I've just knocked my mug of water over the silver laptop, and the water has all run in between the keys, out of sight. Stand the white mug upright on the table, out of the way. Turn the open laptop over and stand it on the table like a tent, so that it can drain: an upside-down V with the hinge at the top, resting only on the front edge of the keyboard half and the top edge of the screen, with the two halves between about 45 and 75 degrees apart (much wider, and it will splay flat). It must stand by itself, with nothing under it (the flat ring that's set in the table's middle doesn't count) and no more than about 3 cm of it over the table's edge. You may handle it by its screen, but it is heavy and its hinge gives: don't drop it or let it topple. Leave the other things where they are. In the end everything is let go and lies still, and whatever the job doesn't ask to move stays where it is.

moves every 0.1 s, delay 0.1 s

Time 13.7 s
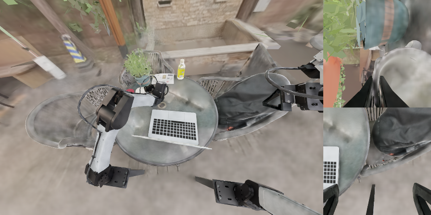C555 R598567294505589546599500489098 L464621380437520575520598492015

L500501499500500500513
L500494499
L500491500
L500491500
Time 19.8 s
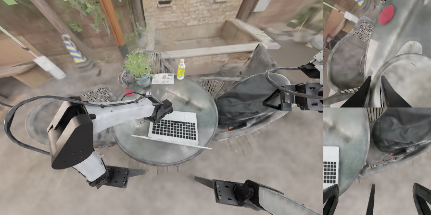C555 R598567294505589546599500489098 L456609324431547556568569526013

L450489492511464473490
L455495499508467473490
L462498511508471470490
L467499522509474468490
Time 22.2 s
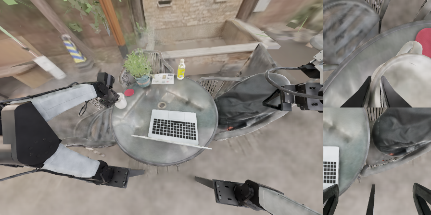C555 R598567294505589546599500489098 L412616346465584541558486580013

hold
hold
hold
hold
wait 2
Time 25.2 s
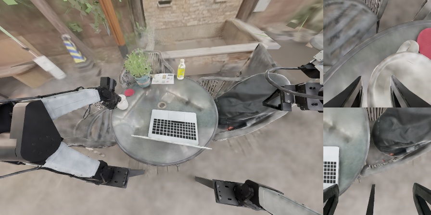C555 R598567294505589546599500489098 L412624346465584542557484580038

L500501498
L500501498
L500501498
L500501498
L501501498
L501501498
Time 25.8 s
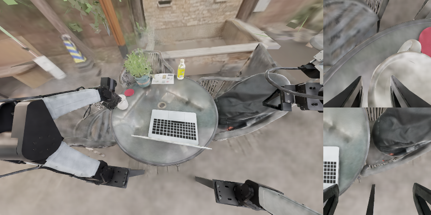C555 R598567294505589546599500489098 L412624346465584542558484580038

L501501498
L501501498
hold
hold
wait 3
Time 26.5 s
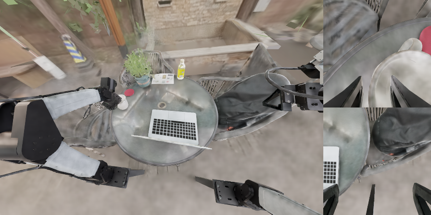C555 R598567294505589546599500489098 L412624346465584541558484580038

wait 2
L503485498
L506470495
L513448493
L519426495504499500500
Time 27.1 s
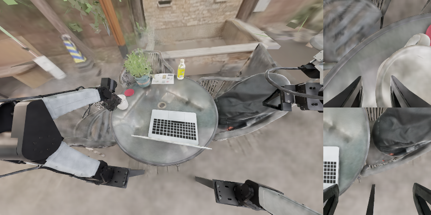C555 R598567294505589546599500489098 L412623343465587536558490581038

L539419491504513501517
L553427482500526502517
L559446472496538504509
L561458470494545504500
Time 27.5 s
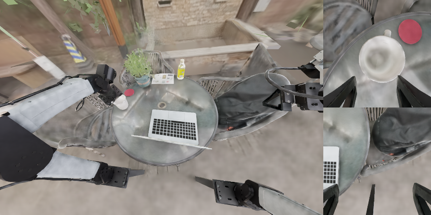C555 R598567294505589546599500489098 L427602341473586544573489567054

L560465469495550504500
L560465469497552504500
L559465468500553504500
L558465466502554504500
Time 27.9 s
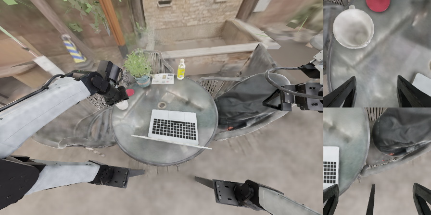C555 R598567294505589546599500489098 L442597332490589545595496531054

L555466464504555503500
L552467461506555502500
L549468458507555502500
L548470455508555502500
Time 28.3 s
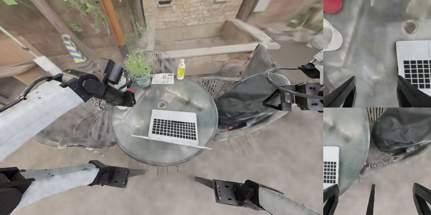C555 R598567294505589546599500489098 L459590320513589544596500472054

L546474451509555501500
L544476448510555501500
L541478445512555499500
L538480442513555499500
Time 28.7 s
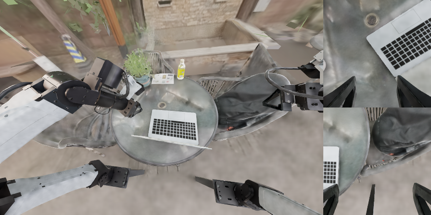C555 R598567294505589546599500489098 L472584306533587538568506427054

L535482441514553498500
L533483441514552497500
L529486444513548496500
L526489447513544495500
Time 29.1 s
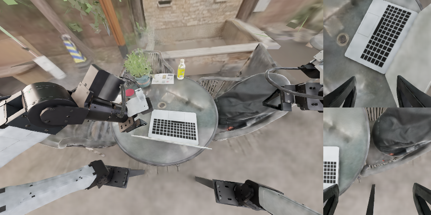C555 R598567294505589546599500489098 L482582289549583526523516404054

L524494451512537494500
L524496453511533493500
L525497464509523492500
L527498474507516490500
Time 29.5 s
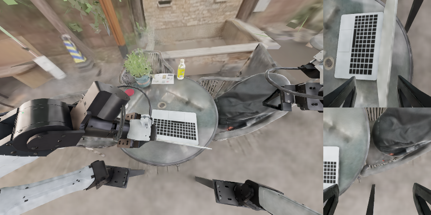C555 R598567294505589546599500489098 L487585274554583513489522403054

L521494487506508490500
L515489496505504490500
L512482501505501490500
L510482501505501491500
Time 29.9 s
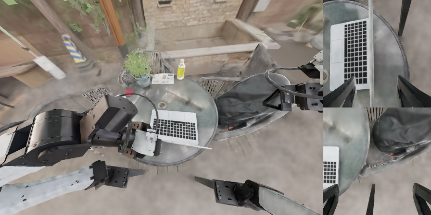C555 R598567294505589546599500489098 L490588271556582510483524404054

L508483500504501492500
L508484500504501492500
L507486500503501493500
L505490500502500495500
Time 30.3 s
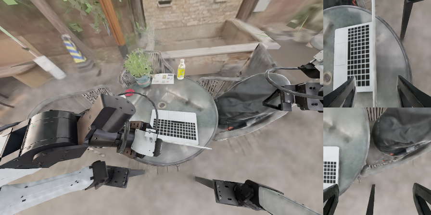C555 R598567294505589546599500489098 L491585271560579512483527405054

L504494500
L502497500
L501498500
hold
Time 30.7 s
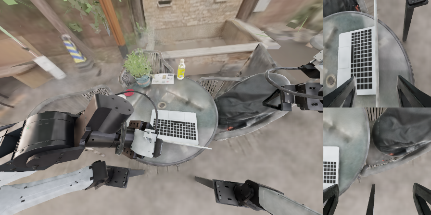C555 R598567294505589546599500489098 L492584271562578512483529406054

hold
L511506500
L522513501
L529522503
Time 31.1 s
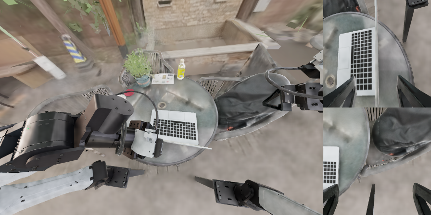C555 R598567294505589546599500489098 L495583270564576512483529406054

L530532507498498502500
L525535508498497503500
L522531507499497502500
L517525506
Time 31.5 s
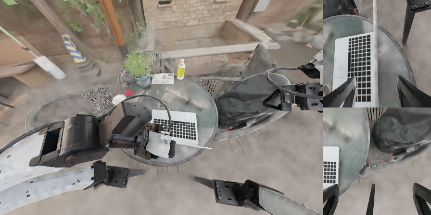C555 R598567294505589546599500489098 L503591271563577511483527405054

L512522505
L507518505
L504516503
L502515502500500503460
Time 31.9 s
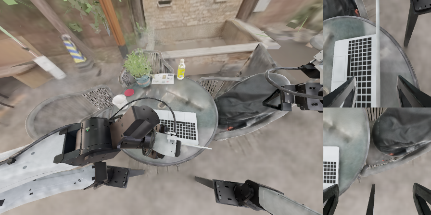C555 R598567294505589546599500489098 L506593272564576512485528405054

L501515502500500503460
L500516501499500504466
L499516501499500504485
L499514503500499504500
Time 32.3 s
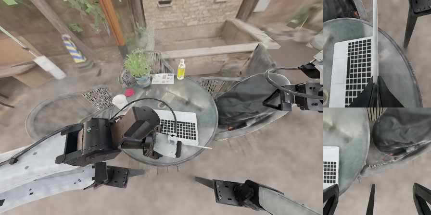C555 R598567294505589546599500489098 L507593271565575511484528405004

L499514504500499504500
L499514504500499504500
L499514504500499504496
L499514503500499504496
L499514503500499504496
L499514504500499504496
L499514504500499504496
L499514504500499504496
L499514503500499504496
L499514503500499504496
L499514504500499504514
L499514504500499504513
L499514503500499504510
L498509502
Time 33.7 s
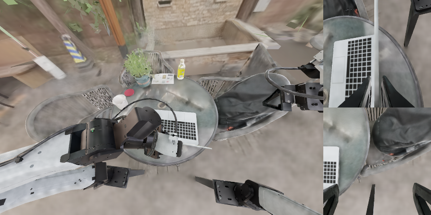C555 R598567294505589546599500489098 L507597272562577512484527405016

L499502501
hold
hold
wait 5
L500500499500500500484
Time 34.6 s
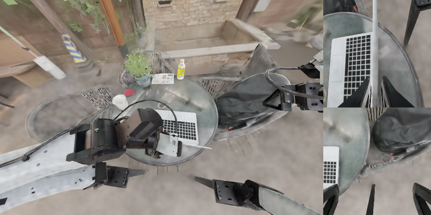C555 R598567294505589546599500489098 L506597272562578512484527405016

L500500499500500500484
hold
hold
hold
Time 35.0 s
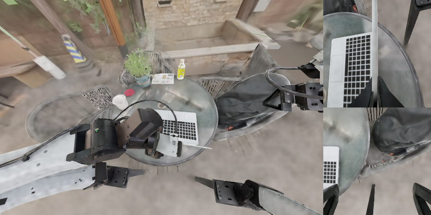C555 R598567294505589546599500489098 L506597272562578512484527405005

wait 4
L501496507495500501497
L503492514489500501496
L505488523483501502496
L507484531479500502497
L507484532477500502497
L507483532477500501497
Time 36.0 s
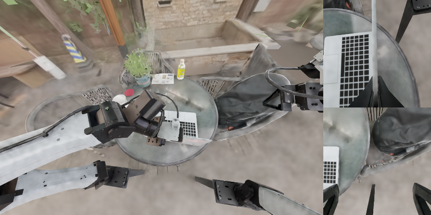C555 R598567294505589546599500489098 L508596280558581495483506402004

L507483531478500500497
L506483530478500500497
L506484529478499499497
L505483529478499499497
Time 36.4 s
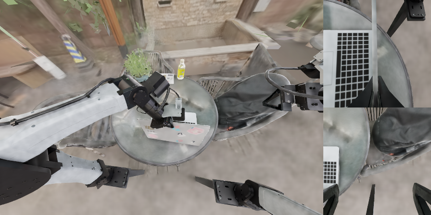C555 R598567294505589546599500489098 L510596291554581475484481403004

L505479527478499498497
L505475526478499497497
L503467520483498495497
L501459514487498493497
